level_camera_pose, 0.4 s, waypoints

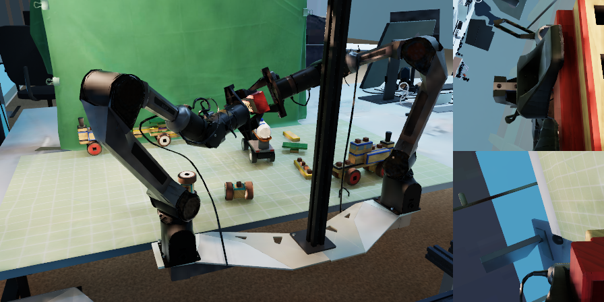R 68 243 998, -91 36 -18, 39 91 -15, 52. L 72 233 945, 57 -12 81, -39 -91 13, 52. Camera 499, 0 36 93, 100 0 0
R517561499409536482539591485052 L518558486557488581461409513052

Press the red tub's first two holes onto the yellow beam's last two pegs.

R517560499409536482539591486039 L518558486557488581461409514073
